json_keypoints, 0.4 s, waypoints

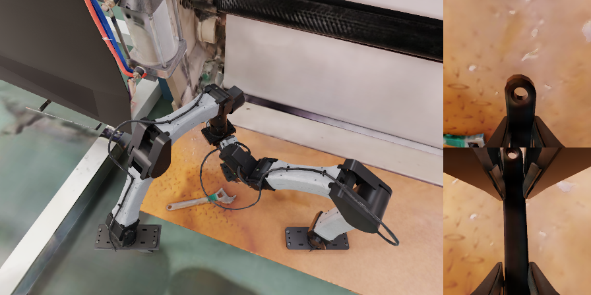R 248 -24 84, 57 32 -75, 49 -87 0, 19. L 309 11 89, -11 -3 -99, 51 -86 -3, 17. Camera -141 -4 926, 46 1 -89, 1 -100 0
{"right": {"points": [178.9, -61.7, 174.5, 238.2, -6.4, 83.9, 257.4, -40.7, 84.0]}, "left": {"points": [321.8, 14.6, 208.2, 318.5, -5.3, 88.4, 299.5, 26.9, 89.5]}}

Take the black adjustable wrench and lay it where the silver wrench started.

{"right": {"points": [178.5, -60.8, 174.0, 242.0, -13.7, 83.2, 252.0, -31.0, 83.3]}, "left": {"points": [321.8, 14.6, 208.2, 325.7, -17.7, 88.0, 292.1, 40.1, 90.0]}}
